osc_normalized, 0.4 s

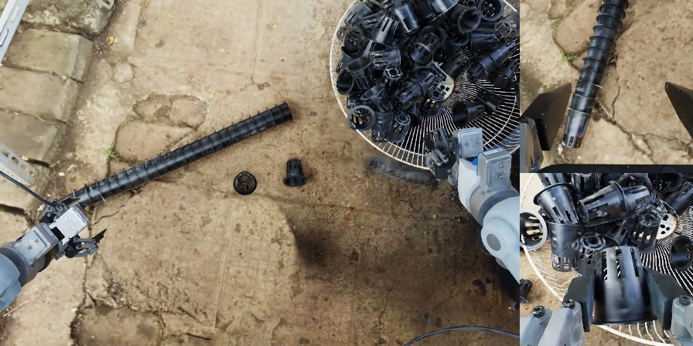R 422 -393 297, 72 -2 -70, -2 -100 0, 41. L 464 284 194, 43 -42 -80, -86 -46 -22, 78. Camera 153 17 1390, 25 -6 -97, -24 -97 0

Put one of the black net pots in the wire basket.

[0.018, -0.671, -0.085, 0.046, 0.125, -0.358, 1.00, 0.000, 0.000, 0.000, 0.000, 0.000, 0.000, -0.55]
